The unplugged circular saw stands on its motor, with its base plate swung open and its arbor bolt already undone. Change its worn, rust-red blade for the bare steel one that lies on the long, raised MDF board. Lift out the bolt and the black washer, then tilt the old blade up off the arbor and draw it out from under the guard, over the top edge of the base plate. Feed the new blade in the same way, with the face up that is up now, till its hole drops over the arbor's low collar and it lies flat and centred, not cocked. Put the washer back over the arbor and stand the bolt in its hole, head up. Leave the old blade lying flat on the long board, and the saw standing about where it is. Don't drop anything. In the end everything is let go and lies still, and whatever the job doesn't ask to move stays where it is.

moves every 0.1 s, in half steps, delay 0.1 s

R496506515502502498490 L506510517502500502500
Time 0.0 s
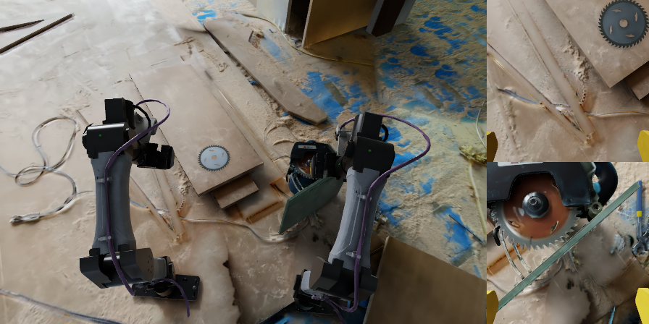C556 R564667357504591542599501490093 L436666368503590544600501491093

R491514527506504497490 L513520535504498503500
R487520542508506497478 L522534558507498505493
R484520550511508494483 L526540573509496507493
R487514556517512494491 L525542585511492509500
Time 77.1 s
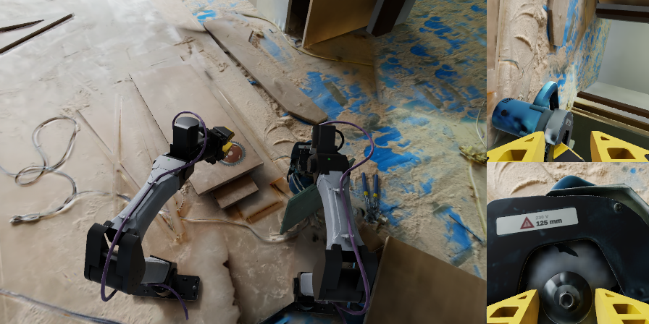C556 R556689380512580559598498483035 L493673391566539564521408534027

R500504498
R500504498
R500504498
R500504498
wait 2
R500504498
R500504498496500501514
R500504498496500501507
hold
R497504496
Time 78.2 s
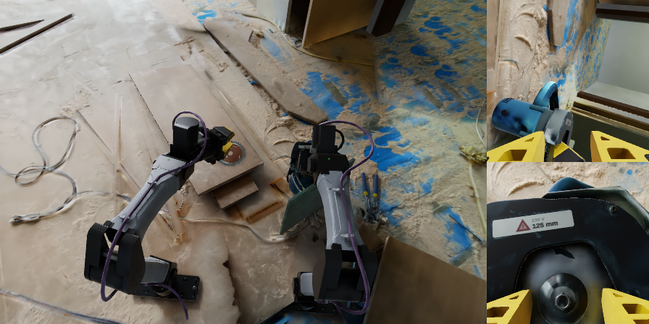C556 R557688380514579559598497482044 L493673391566539564521408534027

R495502495
R495502495
R497502496
R497498494
R497492494494500503500
R494480489493500505500
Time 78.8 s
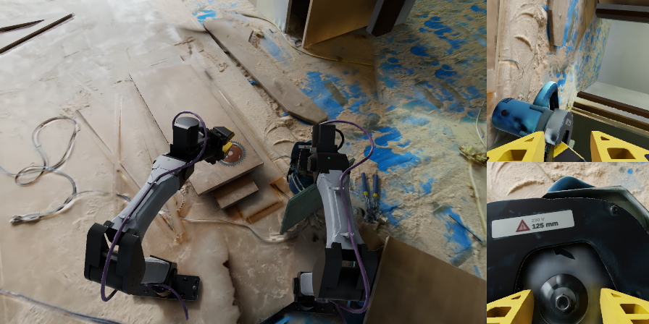C556 R557689380514580559598497482043 L493673391566539564521408534027

R496468486493500505500
R493450475497500504500
R492432467
R490418457
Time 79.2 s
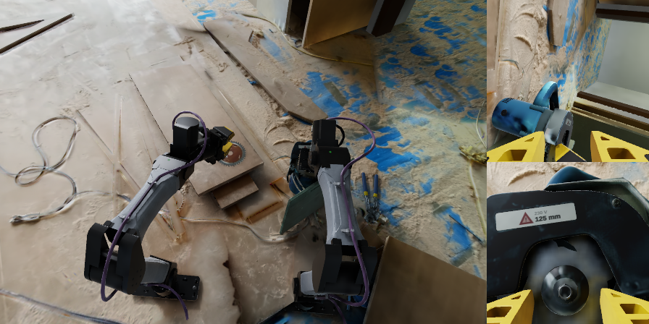C556 R556687379512584553598497483043 L493673391566539564521408534027

R491410447
R489414449506502501500
R490422451508500501500
R493440463510500501500
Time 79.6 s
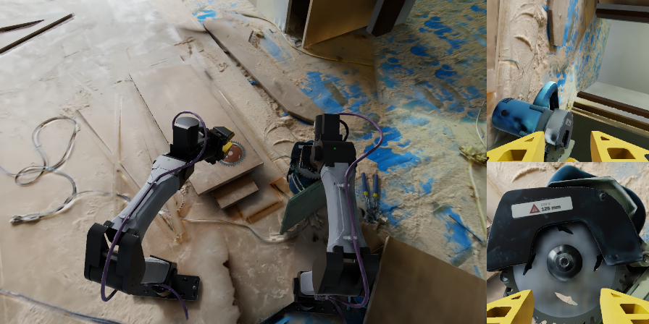C556 R555679374511585551598498482043 L493673391566539564521408534027

R496456472510500499500
R497460480512500498500
R496460488514500500500
R497458490516500500500
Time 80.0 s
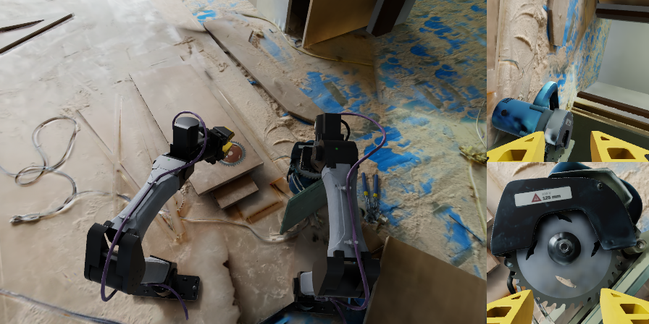C556 R555677371511586549598497482043 L493673391566539564521408534027

R497458490516500500500
R497460492514500498500
R498470498510500499500
R500488502
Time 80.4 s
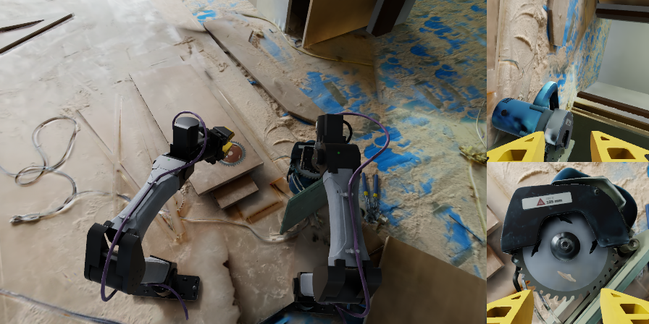C556 R554673370511583554598498482043 L493673391566539564521408534027

hold
R502508502
R500508502
R500506502
R502506502
R500506502
R500506502
R500506502
R500506500
R500506500
R500506502
R500506502
R500506500
R500504500
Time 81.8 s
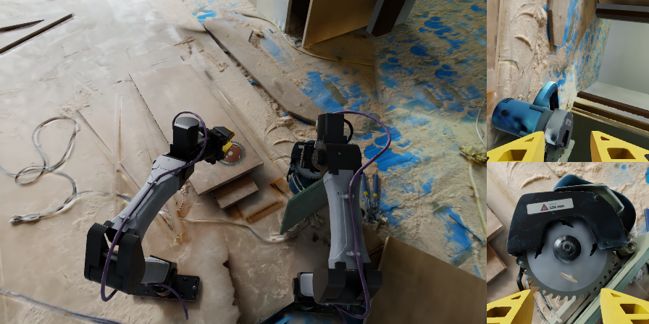C556 R554671370511583555598499482043 L493673391566539564521408534027

hold
hold
hold
hold
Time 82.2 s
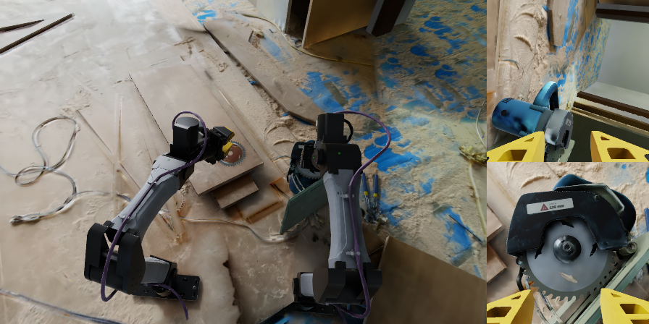C556 R554671370511583555598499482043 L493673391566539564521408534027

hold
hold
hold
hold
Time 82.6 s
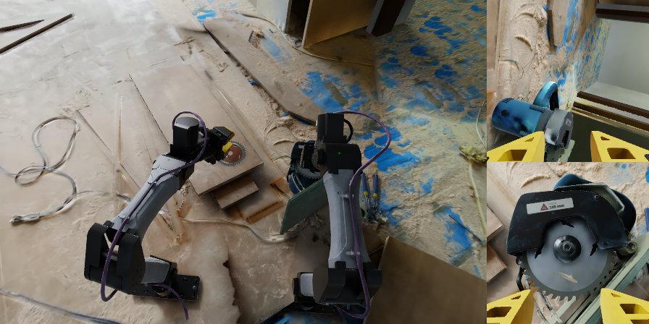C556 R554672370511583555598499482043 L493673391566539564521408534027

done
